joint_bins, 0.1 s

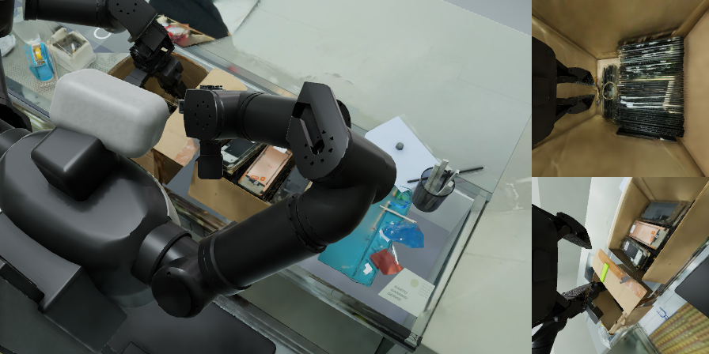R joints 30 -146 -52 -141 23 -3 37, 369 29 305, 50 43 -75, -57 81 8, 83. L joints 69 129 53 -96 -28 -36 -49, 472 248 86, 17 0 -99, 0 100 0, 20. Camera -163 -460 1216, 42 27 -87, 54 -84 0

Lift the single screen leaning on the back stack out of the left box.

128 128 128 128 128 128 128 230 128 128 128 128 128 128 128 54
